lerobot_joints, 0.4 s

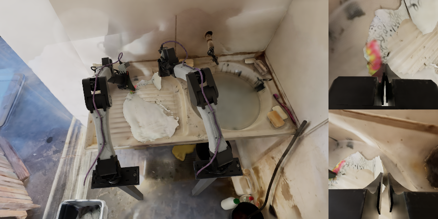R joints 18 141 106 -6 -9 11, 581 -11 13, 66 38 -65, 29 -93 -24, 10. L joints 5 151 118 -41 45 15, 519 158 -36, 25 -69 -68, -38 -71 59, 0. Camera -184 13 894, 50 -3 -86, -8 -100 -2
{"right_j1.pos": 17.7, "right_j2.pos": 141.4, "right_j3.pos": 106.3, "right_j4.pos": -5.9, "right_j5.pos": -9.2, "right_j6.pos": 10.7, "right_grip.pos": 11, "left_j1.pos": 4.7, "left_j2.pos": 151.5, "left_j3.pos": 117.8, "left_j4.pos": -40.6, "left_j5.pos": 45.0, "left_j6.pos": 15.2, "left_grip.pos": 0}

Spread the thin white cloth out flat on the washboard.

{"right_j1.pos": 17.6, "right_j2.pos": 146.3, "right_j3.pos": 110.5, "right_j4.pos": -6.4, "right_j5.pos": -5.8, "right_j6.pos": 11.4, "right_grip.pos": 0, "left_j1.pos": 5.7, "left_j2.pos": 155.9, "left_j3.pos": 125.8, "left_j4.pos": -42.4, "left_j5.pos": 44.1, "left_j6.pos": 18.6, "left_grip.pos": 0}
